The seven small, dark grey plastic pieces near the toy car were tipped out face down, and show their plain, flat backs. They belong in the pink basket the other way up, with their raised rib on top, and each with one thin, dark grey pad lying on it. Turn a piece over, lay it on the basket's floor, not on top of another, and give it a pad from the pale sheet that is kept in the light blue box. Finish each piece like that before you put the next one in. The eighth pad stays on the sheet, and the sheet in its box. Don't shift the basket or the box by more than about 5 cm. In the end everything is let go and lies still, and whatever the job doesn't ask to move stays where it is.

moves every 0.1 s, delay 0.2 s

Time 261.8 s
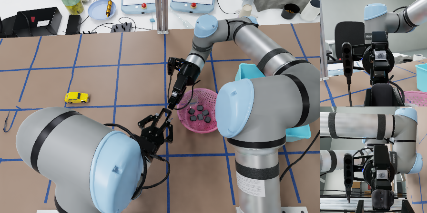C565 R501653321452499412500600499046 L499654317548501588588500452025

L503500503
L503500503
L502500503
L502500503
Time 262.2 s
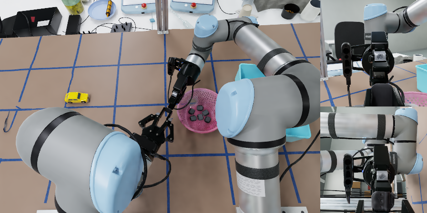C565 R501653321452499412500600499046 L499654318548500588588500452025

L502500504
L502500504
L502500504
L502499504
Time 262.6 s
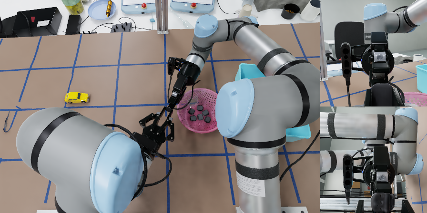C565 R501653321452499412500600500046 L500654319548500588588500452025

L502499503
L501499502
hold
hold
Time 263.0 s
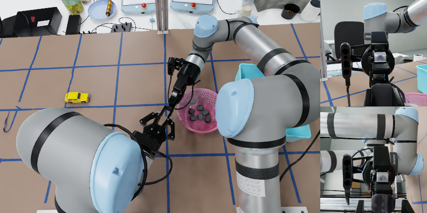C565 R501654321452499412500600500046 L500654319548501588588500452025

hold
R498500496 L502499503
R496500493 L504500507
R496500493501500500460 L504500507
R497499495501500500460 L503500505
R498499497501500500460 L502500503
